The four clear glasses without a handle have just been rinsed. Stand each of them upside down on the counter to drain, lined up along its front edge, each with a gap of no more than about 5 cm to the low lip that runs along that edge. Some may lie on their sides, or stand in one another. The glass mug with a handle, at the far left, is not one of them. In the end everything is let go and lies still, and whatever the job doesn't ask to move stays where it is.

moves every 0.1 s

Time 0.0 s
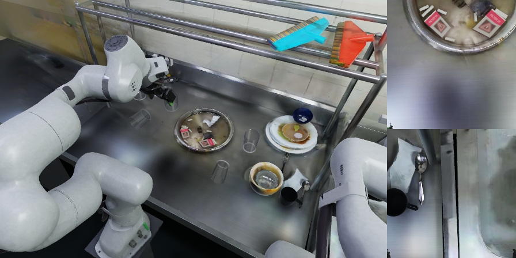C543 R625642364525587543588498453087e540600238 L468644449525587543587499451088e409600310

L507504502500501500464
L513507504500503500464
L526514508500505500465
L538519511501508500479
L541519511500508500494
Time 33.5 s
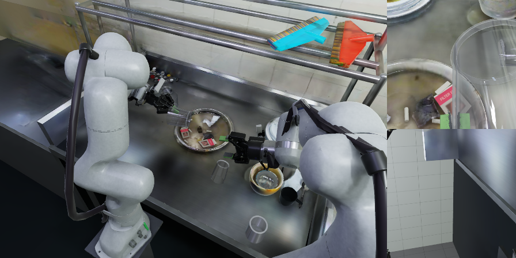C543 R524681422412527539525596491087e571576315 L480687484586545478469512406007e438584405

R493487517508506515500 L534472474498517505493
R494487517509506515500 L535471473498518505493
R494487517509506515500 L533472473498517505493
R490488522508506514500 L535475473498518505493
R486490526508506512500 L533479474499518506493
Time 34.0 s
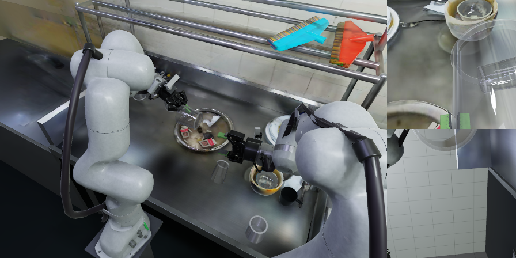C543 R520678425411510545508599494087e572578321 L496680476578546458447514416007e442583404

R484490528508506510500 L531483475499517506493
R486491525507504507500 L520487482498512506493
R486492525506503505500 L515491485498510506493
R488493525506502503500 L511495487498509506493e502500500
R488493524506502503500 L510498488498509506493e502501502
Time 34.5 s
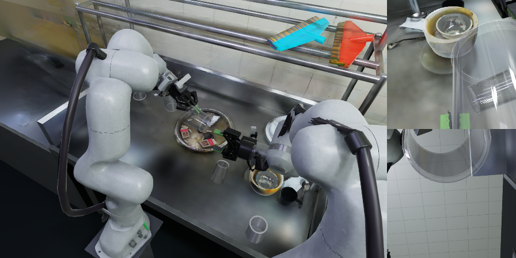C543 R516677430412504547502600495087e571580325 L506677470571547447435515425007e445583404

R488494523505503502500 L510498490498508506493
R489495521505503502500 L507499493498507506493
R491496519505503502500 L502498496498505506493
R492497519505503501500 L501498497498504506493
R493497519505503501500 L501497496498504506493
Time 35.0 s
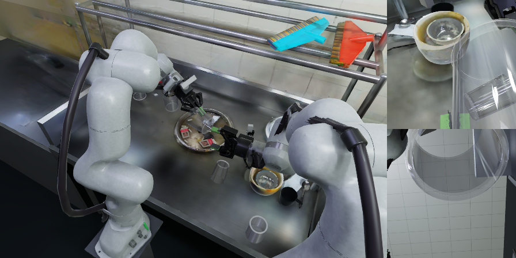C543 R513676432412503547501600496087e571581327 L510678467567548443430515430007e446584405

R492497519504503501500 L502497495498505506493
R492497520504503501500 L503497494498505505493
R493498518504503501500 L501497495498504505493
R494497517504503501500 L499498497498503506493
R496498515504503501500 L497498498498502506493
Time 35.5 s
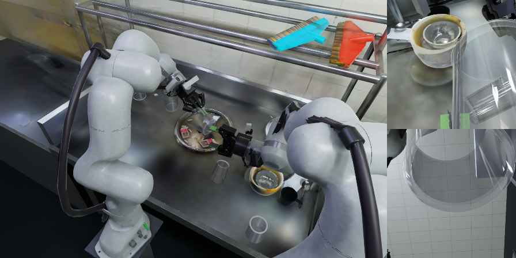C543 R512676433411502546501600496087e570581328 L512678466565548441428514432007e447585406

R497497515504503500500 L496497498498502506493
R497497514504503500500 L496497498498502506493
R497497514504503501500 L496496498498502506493
R496496513504503501500 L496497498498502505493
R496497513504503501500 L496497498498502505493
R496496513504503501500 L496497498498501505493
R496496513504503501500 L496497498498501506493
R496497513504503501500 L496496498499501505493
R497497513504503501500 L496496498499501505493
R497497513504503501500 L496496498499501505493
R497497513504503501500 L496496498499501505493
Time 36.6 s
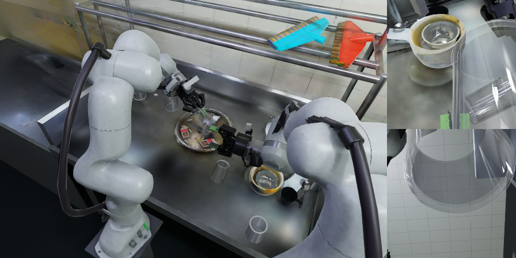C543 R512676434411503546501600496087e570581328 L512678466565548440427514433007e447585406

R495501517505503503500 L498498499499501503493
R493505520507502505500 L501500500500500500493
R485508526507501506500
R478509533507500507500
R475506539506500506500
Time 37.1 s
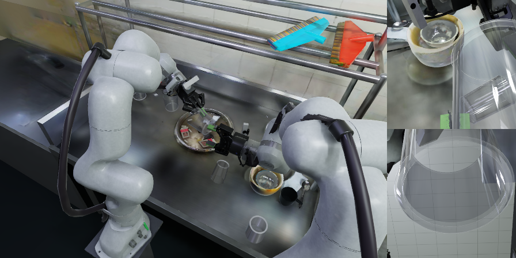C543 R508678439412498547497600499087e570585334 L511678466564548440427514433007e447585406

R474502540505500504500
R480498534504501503500
R492496529504502502500
R503497524503502501500
R510497521502502500500
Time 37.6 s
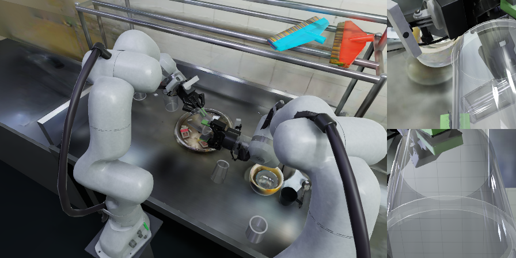C543 R503679447412494546494600502087e569590342 L511678466564548440427513433007e447585406

R512498519
R512498517
R511499515
R511499514
R511500513
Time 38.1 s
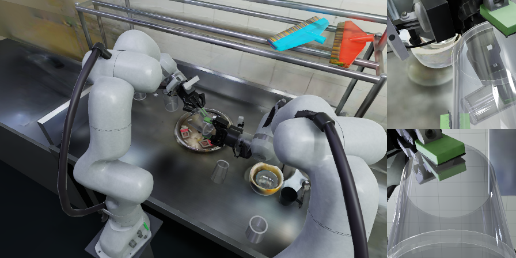C543 R506678451412494548494600502087e569591343 L512678466564548440427514433007e447585406

R510500512
R508500510
R505500507
R504499506501499501460
R503499504501499501460
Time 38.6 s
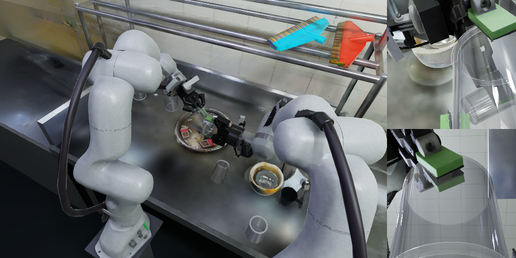C543 R508679453413494549494600502084e570591344 L512678467564548440427514433007e447585406

R503499504501499501460
R503499504501499501460
R503498504501499501460
R503498504501499501460
R503498504
R503498504
R503498504
R503498504
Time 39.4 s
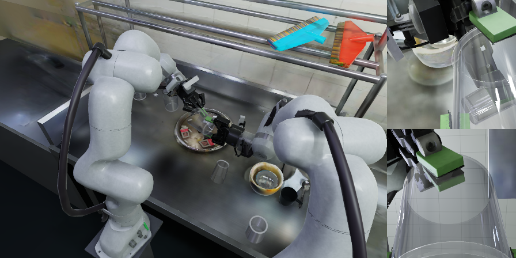C543 R508679453413494548494600503082e570591344 L512678467564548440427514433007e448585406

R503498504
R502499504
R502499504
R501498503 L499500498
R501498503 L499500498
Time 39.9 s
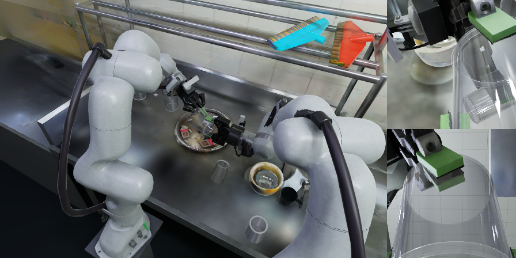C543 R508679453412493547494600503082e570592345 L512678467565548441428514432006e448585406

R501498502 L499500497
R501498502 L499500497
R501498502 L499500497
R501498502 L499500497
R501498502 L499500497
R501498502 L499500497
R501498502 L499500497
R501498502 L499500497
R501498502 L499500497500501500540
R501498502 L499500497500501500540
R501498502 L499500497500501500540
L499501501501500500533
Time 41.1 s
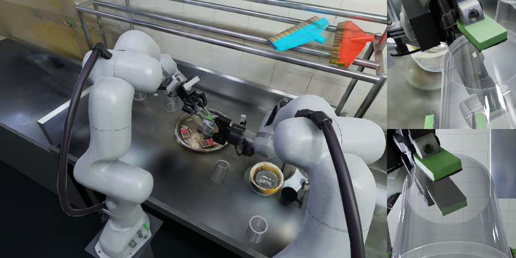C543 R509679454412493548493600503082e570592345 L512678465564547439427514433035e448585406

R498499498 L498500505501499501521
R497500497 L497500506502499501509
R497500497 L497500506
R497500497 L497500506
R497500497 L497500506
R497500497 L497500506
R497500497 L497500506
R497500497 L498501505
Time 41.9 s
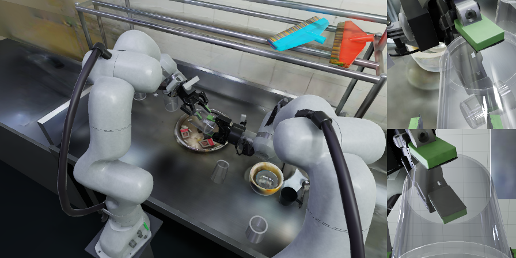C543 R509679455412493548493600503082e570592345 L512678465564547439427514433050e448585406

R497500497 L498501505
R502500492 L494502508
R509501486499500499490 L489502513
R513504479496500494490 L479502523
R516505472493500490490 L471502532
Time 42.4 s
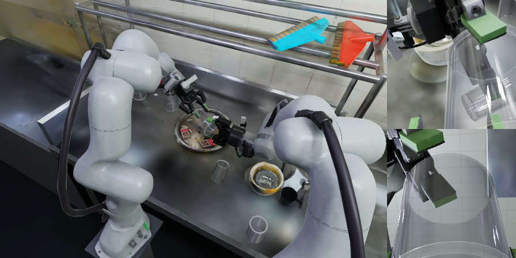C543 R510681453412495548495600501082e570592344 L509677469565549442428515432050e447585406

R515502473493500489490 L473503530
R514499469491499487490 L472506534497497501500
R512499467489499485490 L473510538496493503500
R510500468489498485490 L476511536496492503500
R509502465487499483490 L477511538495487505500
